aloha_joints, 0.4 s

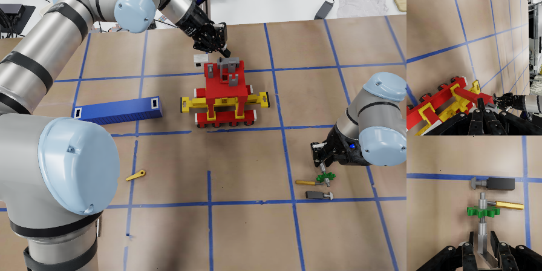R joints 73 -76 125 -125 -86 -198, 422 -347 24, -21 13 -97, 0 99 13, 31. L joints -100 -138 -53 -88 46 12, 709 -69 198, -23 -67 -71, -22 -67 71, 0. Camera 178 -25 797, 41 4 -91, -2 -100 -6
[-1.741, -2.411, -0.920, -1.538, 0.808, 0.217, 0.00, 1.270, -1.323, 2.178, -2.187, -1.507, -3.462, 0.35]

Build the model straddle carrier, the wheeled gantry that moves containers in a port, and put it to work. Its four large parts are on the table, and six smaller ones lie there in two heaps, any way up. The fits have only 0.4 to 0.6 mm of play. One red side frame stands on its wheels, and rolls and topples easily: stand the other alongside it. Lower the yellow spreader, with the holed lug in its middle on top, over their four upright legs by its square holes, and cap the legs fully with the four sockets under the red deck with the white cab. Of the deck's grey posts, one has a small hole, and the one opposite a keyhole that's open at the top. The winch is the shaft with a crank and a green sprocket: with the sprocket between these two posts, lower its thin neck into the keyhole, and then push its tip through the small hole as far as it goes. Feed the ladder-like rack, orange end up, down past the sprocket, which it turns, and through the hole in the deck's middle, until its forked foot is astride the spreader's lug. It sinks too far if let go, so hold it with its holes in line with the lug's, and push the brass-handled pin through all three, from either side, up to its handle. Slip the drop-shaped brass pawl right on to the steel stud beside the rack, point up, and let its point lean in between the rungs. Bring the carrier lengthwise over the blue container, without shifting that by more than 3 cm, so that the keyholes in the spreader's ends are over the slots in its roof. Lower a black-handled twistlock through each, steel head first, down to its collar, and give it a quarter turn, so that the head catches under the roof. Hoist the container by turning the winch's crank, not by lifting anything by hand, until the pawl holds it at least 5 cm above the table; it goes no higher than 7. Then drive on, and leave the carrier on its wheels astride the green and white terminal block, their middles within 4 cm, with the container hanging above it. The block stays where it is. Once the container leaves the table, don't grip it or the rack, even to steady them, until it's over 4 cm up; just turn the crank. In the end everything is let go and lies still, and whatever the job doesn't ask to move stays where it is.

[-1.741, -2.411, -0.920, -1.538, 0.808, 0.217, 0.00, 1.273, -1.315, 2.181, -2.192, -1.509, -3.449, 0.01]
